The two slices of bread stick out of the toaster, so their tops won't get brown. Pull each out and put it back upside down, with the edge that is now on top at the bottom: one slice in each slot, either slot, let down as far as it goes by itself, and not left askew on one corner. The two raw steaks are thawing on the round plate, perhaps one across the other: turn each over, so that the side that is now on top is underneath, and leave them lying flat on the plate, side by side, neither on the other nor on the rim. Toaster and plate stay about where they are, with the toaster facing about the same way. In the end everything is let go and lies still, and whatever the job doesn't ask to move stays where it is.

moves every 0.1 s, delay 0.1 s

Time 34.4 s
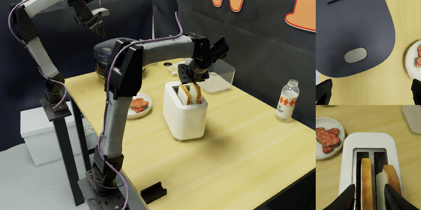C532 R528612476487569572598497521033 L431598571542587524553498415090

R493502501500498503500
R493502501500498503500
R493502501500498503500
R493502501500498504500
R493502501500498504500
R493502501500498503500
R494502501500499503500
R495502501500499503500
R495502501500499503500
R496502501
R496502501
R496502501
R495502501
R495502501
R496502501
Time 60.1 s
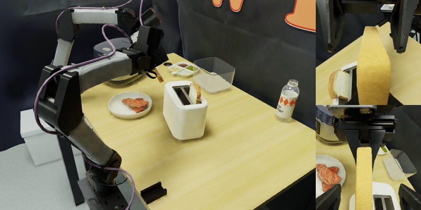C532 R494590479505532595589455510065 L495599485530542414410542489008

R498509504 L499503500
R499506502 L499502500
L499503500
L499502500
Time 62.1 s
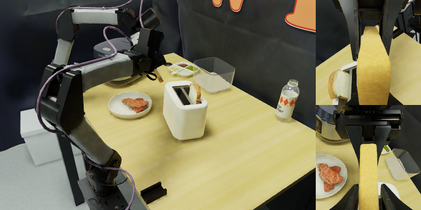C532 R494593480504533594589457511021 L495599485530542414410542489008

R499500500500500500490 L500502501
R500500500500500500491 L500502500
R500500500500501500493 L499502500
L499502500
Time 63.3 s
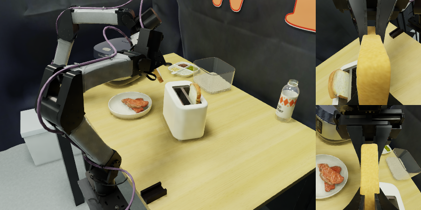C532 R493593480504533594590457511008 L495599485530542415410542489008

L500501500500500500540
R500498499 L500501500500500500540
R499497499 L500501500500500500519
R499497499 L500501500500500500511
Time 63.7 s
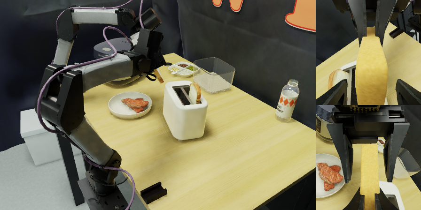C532 R494594480505534594590457510008 L495599485530542415410542489064

R499497499
R499497499
R499497499
R499497500
R499497500
R499498500
R499498500 L495495513
R500498500 L491489526
R500498500 L485483535
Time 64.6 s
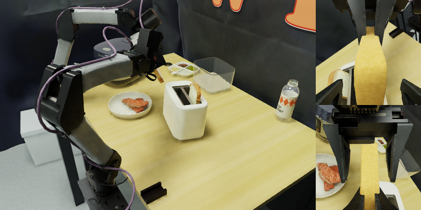C532 R494593480505533594590457510008 L494599486530543415410541489065

R499498500 L483477542
R514501500494499505500 L484485527
R528504500488499509500 L487496510498503503500
R539507501482498513500 L491506499498504505500
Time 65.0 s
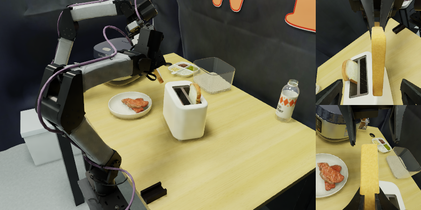C532 R497593480505537593591460511008 L492591499534543416412545487065

R541513500479497515500 L495506497498503505500
R534519497477495517500 L497505497497503504500
R529522494477494518500 L499504498497502503500
R514519492482494515500 L500505498497502503500
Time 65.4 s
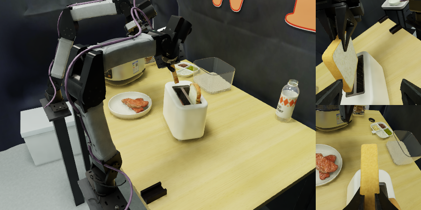C532 R515594482501554584595474515008 L490591498533543416411544488065

R510519491484495515500 L501506498498502503500
R507517491485495514500 L501506498498502503500
R512513494487496513500 L501506498498502503500
R508513493490496511500 L501506498498502503500
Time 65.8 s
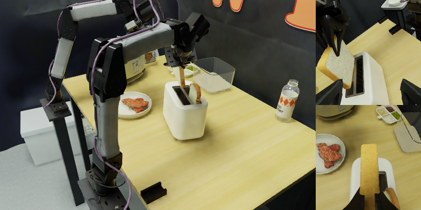C532 R522596482495564576597485519008 L490591498532543416411544488065

R503516492491497511500 L502506499498501503500
R500514493492497510500 L502506498498501503500
R502511496493497509500 L502506498498501503500
R504512496494497508500 L502506498498501503500
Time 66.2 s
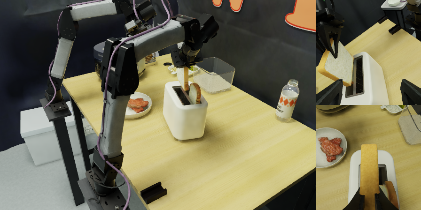C532 R524599481490569571597492521008 L490591498532543416411544489065

R502514496495498508500 L502506499498501503500
R499515495496498507500 L502506498498501503500
R498515496498498506500 L502506498498501503500
R498514497498498505500 L502506498498502503500
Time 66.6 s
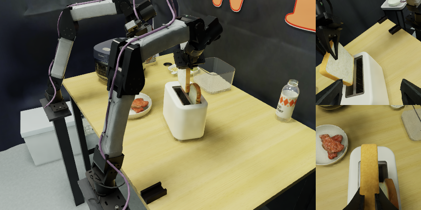C532 R525601481488571569598496522008 L490591498532543416411544489065

R498513497498498505500 L502506499498501503500
R499508498499498504500 L502506498498501503500
R499507498500498504500 L502507498498501503500
R499507498500498504500 L502507498498501503500
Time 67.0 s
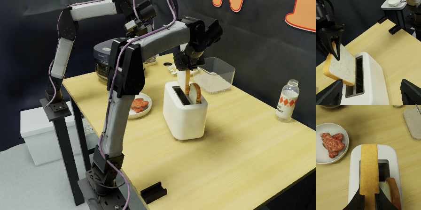C532 R525603481487572569598497522008 L490591498532543416411544489065

R499507498500499504500 L502507499498501503500
R499507498499499504500 L502507498498501503500
R499507498499499504500 L502507498498501503500
R499505498500499504500 L502507498498501503500
R499505498500499504500 L502507499498501503500
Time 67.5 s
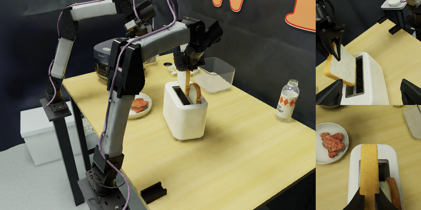C532 R525603481487572569598497522008 L490591498532543416411544489065

R499505498500499504500 L502507498498501503500
R499505497499499504500 L502507498498501503500
R498506497499498504500 L502507498498501503500
R498505498499498504500 L502507499498501503500
R497505499500498504500 L502507499498501503500
R497505499500498504500 L502506499498501503500
R498505499500499504500 L501505499498501502500
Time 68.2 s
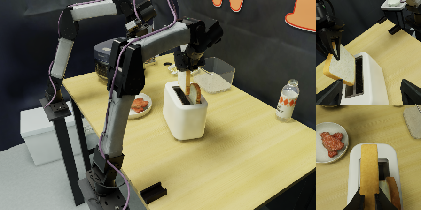C532 R525603480487572568597497522008 L490592498532543415411544489065

R498505499500499504500 L501504499
R498505499500499504500 L501504499
R498504499500499504500 L501505499
R498504499500499504500 L501505499
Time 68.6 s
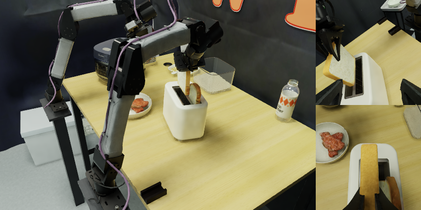C532 R525603480487572569598497522008 L490592498531542415411543489065

R498504499499499503500 L501505499
R498505500499499503500 L501504499
R498505500499499503500 L501504499
R498505500499499503500 L502504500
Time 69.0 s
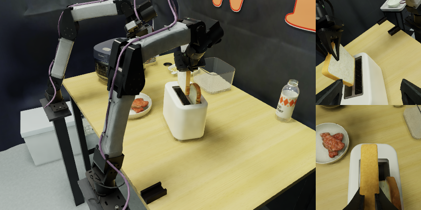C532 R525603480486571569598497522008 L490592498531542415410543489065

R498505500499499503500 L502503500
R498505500499499503500 L502503500
R498504500499499503500 L501502500
R498503499
